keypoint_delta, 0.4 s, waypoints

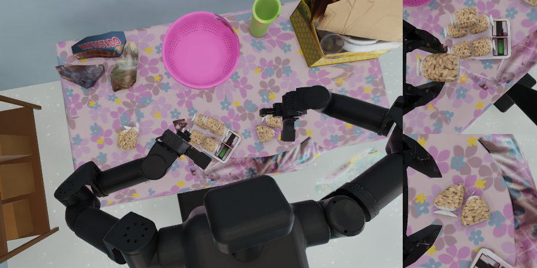R 333 1115 154, 0 100 1, -100 0 3, 103. L -81 1029 22, -2 100 1, -59 -1 -81, 64. Camera 1175, 0 100 6, 100 0 0

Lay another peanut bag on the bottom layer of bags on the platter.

R501501498496500501505500500 L587504511536501526476499470
